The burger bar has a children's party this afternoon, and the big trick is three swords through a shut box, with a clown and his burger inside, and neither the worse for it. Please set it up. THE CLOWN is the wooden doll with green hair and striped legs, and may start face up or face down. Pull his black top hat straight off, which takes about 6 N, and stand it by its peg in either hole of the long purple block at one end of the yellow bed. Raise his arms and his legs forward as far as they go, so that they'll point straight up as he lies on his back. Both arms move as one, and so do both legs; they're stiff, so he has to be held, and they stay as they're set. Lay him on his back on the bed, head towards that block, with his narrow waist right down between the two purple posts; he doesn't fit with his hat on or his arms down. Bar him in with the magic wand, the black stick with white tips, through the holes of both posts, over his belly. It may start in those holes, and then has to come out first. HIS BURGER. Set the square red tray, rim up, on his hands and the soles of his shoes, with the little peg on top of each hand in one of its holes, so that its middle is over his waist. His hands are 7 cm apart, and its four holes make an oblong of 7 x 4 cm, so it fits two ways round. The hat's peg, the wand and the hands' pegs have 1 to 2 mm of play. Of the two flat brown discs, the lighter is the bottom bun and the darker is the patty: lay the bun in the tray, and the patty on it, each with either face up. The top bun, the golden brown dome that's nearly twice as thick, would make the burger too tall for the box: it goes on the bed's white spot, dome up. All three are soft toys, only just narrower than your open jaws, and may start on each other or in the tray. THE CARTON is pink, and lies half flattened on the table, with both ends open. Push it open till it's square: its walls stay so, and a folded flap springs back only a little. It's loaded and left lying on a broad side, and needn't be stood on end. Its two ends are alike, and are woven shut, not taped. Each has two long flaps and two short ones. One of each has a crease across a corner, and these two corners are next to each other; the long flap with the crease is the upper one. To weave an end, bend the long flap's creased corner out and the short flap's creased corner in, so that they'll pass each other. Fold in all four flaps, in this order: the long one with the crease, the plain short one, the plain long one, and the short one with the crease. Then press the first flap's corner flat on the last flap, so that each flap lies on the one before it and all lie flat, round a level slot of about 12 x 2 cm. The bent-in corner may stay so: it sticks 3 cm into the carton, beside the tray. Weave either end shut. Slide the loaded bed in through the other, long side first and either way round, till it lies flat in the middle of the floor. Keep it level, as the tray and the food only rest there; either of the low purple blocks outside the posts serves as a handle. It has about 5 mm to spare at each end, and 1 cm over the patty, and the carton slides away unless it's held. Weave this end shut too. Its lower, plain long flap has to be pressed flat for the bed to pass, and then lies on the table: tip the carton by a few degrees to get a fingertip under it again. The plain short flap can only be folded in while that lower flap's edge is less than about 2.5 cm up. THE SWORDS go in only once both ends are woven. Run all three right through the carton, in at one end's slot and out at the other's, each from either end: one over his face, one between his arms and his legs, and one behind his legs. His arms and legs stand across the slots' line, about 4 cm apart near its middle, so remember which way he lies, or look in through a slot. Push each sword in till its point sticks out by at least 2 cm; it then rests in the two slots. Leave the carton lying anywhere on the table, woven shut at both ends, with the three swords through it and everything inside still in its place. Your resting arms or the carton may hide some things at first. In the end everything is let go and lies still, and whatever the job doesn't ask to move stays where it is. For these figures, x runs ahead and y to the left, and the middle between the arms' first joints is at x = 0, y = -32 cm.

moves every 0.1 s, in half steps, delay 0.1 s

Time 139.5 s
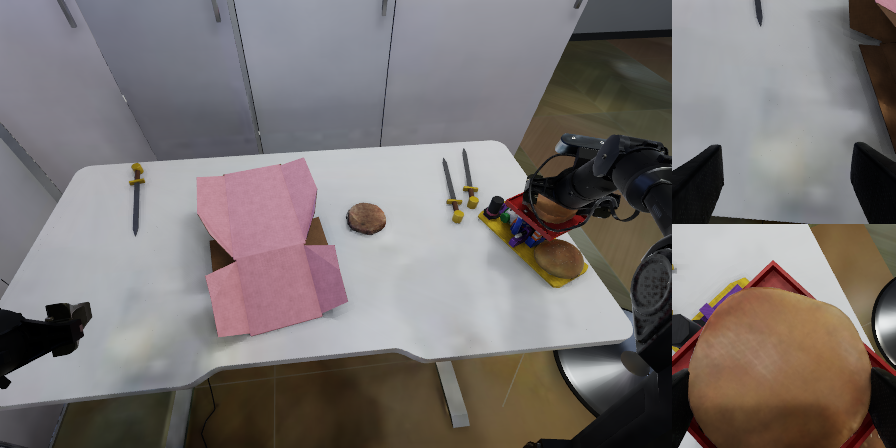C549 R605625370516586549595499469091 L411600299485570570598501520069

R498516502
R498514502
R498512502
R498514502
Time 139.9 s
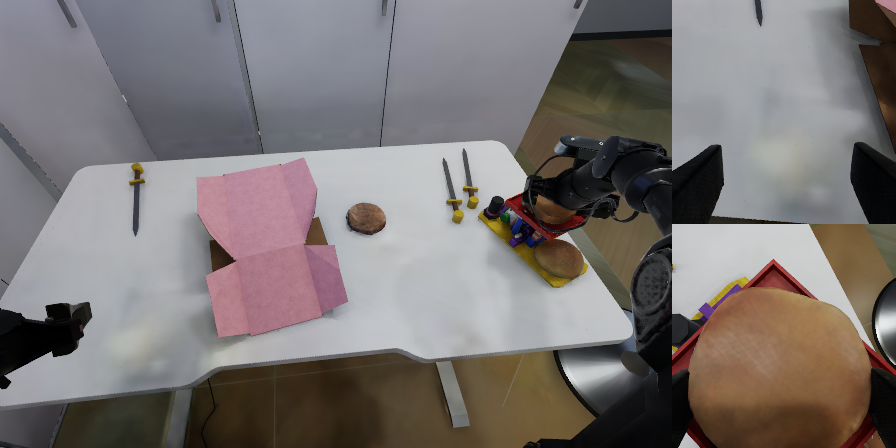C549 R605626370516586548595500469091 L411600299485570570598501520069

R498510502
R498508502
R498504502
hold
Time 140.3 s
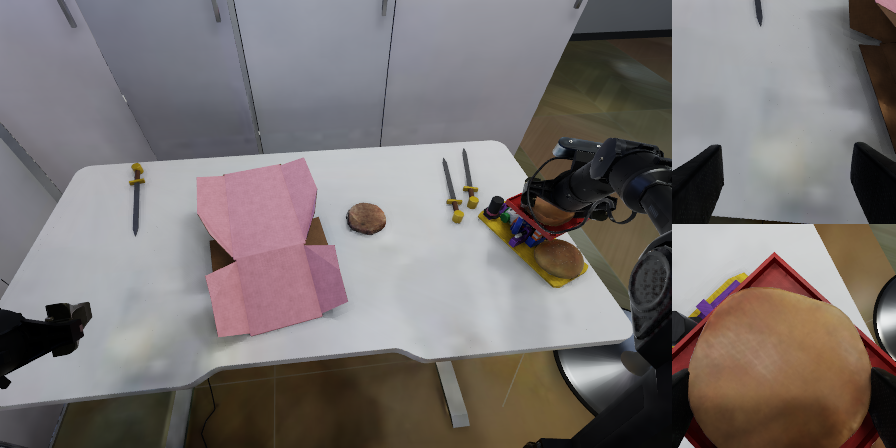C549 R605627370516587548595500469091 L411600299485570570598501520069

hold
R498498500500500500514
R498498500500500500509
R500498500500500500506
